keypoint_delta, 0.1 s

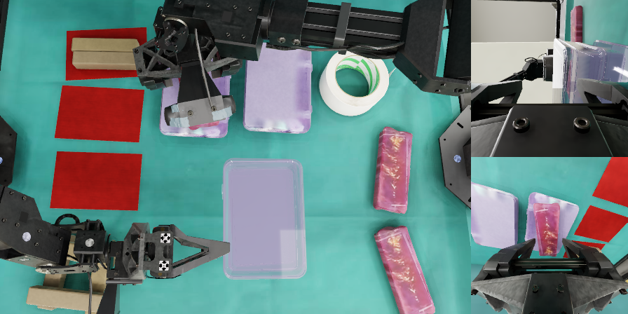R -55 602 260, -2 100 0, -98 -2 -22, 65. L -10 535 -14, 99 14 -2, -14 99 -1, 64. Camera 680, 3 98 21, 100 -3 0

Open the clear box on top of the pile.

R500518500506498500506503498 L506487502500504501501495500
